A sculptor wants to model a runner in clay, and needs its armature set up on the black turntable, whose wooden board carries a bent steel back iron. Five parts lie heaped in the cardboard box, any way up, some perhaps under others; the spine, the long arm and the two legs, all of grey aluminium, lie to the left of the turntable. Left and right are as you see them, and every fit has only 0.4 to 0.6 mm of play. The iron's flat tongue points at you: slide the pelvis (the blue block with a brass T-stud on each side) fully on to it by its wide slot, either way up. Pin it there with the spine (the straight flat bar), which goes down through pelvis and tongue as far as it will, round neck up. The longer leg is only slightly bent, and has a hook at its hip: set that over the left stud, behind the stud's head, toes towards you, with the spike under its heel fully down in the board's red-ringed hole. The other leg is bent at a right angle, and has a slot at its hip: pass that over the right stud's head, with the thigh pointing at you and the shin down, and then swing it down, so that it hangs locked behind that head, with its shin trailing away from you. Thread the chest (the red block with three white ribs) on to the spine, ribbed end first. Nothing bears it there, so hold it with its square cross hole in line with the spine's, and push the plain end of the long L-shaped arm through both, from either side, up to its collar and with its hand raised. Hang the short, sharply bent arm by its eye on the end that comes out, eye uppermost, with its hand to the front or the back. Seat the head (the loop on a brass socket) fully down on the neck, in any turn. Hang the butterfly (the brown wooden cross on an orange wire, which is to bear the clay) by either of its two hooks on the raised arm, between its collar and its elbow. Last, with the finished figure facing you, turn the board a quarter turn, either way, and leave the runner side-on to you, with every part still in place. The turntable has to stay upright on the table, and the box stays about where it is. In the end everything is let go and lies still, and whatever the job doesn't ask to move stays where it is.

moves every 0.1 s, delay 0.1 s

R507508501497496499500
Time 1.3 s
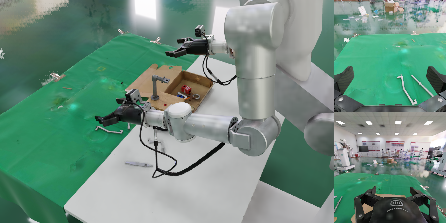C543 R503702584416529545546496589119e635654514 L438705472421532552445500417119e564654392

R514516502493493498500
R524523506491491495500e520485535
R525523503490489494500
R525520503489488494500
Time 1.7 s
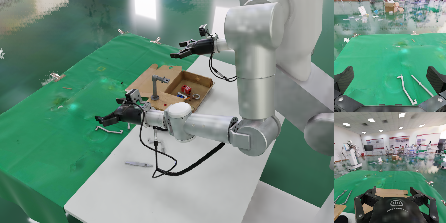C543 R509708583412536532536506593119e640650522 L438705472421532552445500417119e564654392

R524518501487488494500
R523514502487489493500
R521511502487490492500
R518510500487491491500
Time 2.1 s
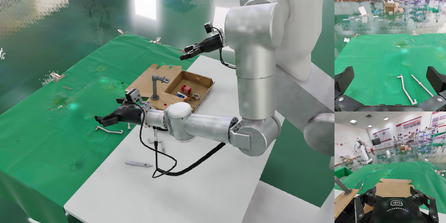C543 R518714582412548509522522595119e644642538 L438705472421532552445500417119e564654392

R517509500488491490500
R516508498489492488500
R515507498489493486500
R514506495491494485500
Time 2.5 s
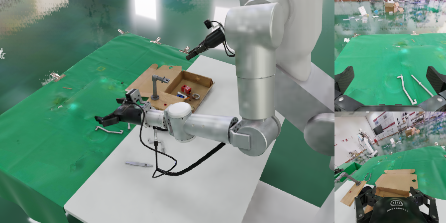C543 R526718580421561489516537591119e640634553 L438705472421532552445500417119e564654392

R514505495493495484500
R515504489494495483500
R515503488494496483500
R515502484495497483500
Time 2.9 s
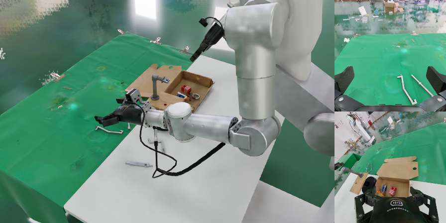C543 R534722576442577475522545587119e634626563 L438705472421532552445500417119e564654392

R516502482496498483500
R517501478497498483500
R518502476498499482500
R518503473499500482500
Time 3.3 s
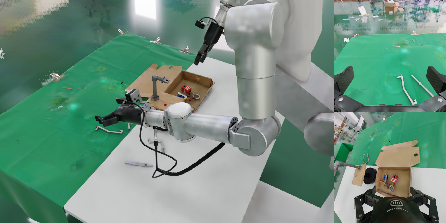C543 R543724568465589470534542584119e628623567 L438705472421532552445500417119e564654392

R516503472499501484500
R509501480499500491500
R508501484500499493500
R510503486500501491500
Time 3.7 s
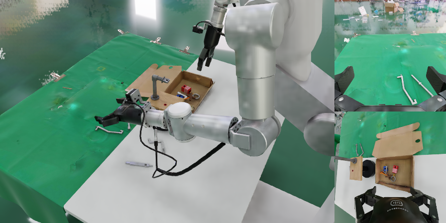C543 R548725560479593470542537583119e624623569 L438705472421532552445500417119e564654392

R508503483500500492500
R505502488500500494500
R505501489500500495500
R503501492501500496500
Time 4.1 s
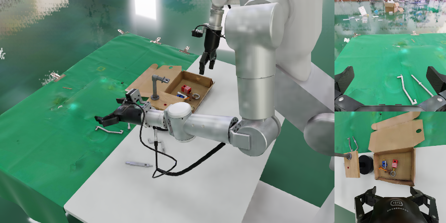C543 R552726555489595470547532582119e621624569 L438705472421532552445500417119e564654392

R503501493501499497500
R503501493500500497500
R504502493500500497500
R503502493500500497500
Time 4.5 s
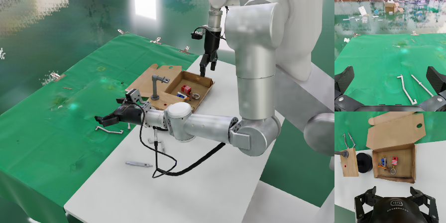C543 R554727552494595471549529582119e619625569 L438705472421532552445500417119e564654392

R502501495
R500500498e496496503
Re497495503
hold
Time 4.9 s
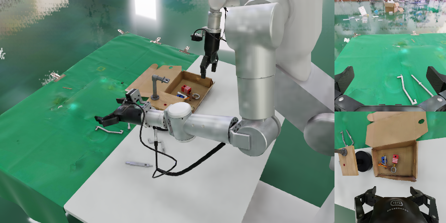C543 R555727550496595470550528582119e618625569 L438705472421532552445500417119e564654392

hold
hold
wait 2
R496499499501495501460
R494499498501490503460
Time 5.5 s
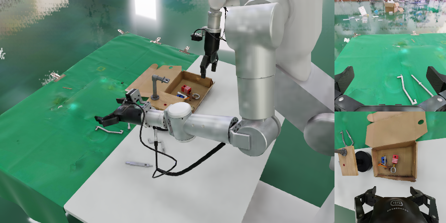C543 R555727551496596471549527583117e618625569 L438705472421532552445500417119e564654392

R492498496501486505460
R493499497502484505460
R491499497502482505460
R491499496502482505460
